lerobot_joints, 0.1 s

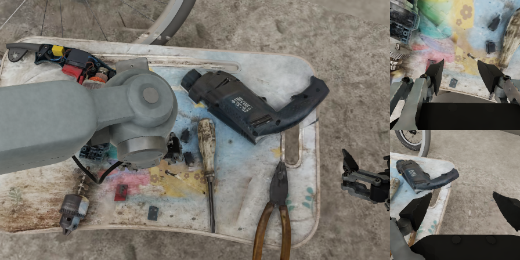R joints -81 38 16 138 60 -31 41, 410 -205 148, 79 13 -60, 15 -99 -1, 92. L joints -31 -49 86 -107 -160 9 -63, 412 139 57, 8 1 -100, 14 -99 0, 52. Camera 117 71 960, 37 0 -93, -1 -100 0
{"right_j1.pos": -81.4, "right_j2.pos": 37.8, "right_j3.pos": 15.8, "right_j4.pos": 137.5, "right_j5.pos": 60.3, "right_j6.pos": -31.0, "right_j7.pos": 41.0, "right_grip.pos": 100, "left_j1.pos": -31.2, "left_j2.pos": -49.1, "left_j3.pos": 86.0, "left_j4.pos": -107.0, "left_j5.pos": -160.1, "left_j6.pos": 8.8, "left_j7.pos": -63.2, "left_grip.pos": 57}

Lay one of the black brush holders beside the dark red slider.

{"right_j1.pos": -81.4, "right_j2.pos": 37.8, "right_j3.pos": 15.8, "right_j4.pos": 137.5, "right_j5.pos": 60.3, "right_j6.pos": -31.0, "right_j7.pos": 41.0, "right_grip.pos": 100, "left_j1.pos": -27.2, "left_j2.pos": -53.0, "left_j3.pos": 81.1, "left_j4.pos": -103.7, "left_j5.pos": -161.4, "left_j6.pos": 4.8, "left_j7.pos": -66.8, "left_grip.pos": 57}
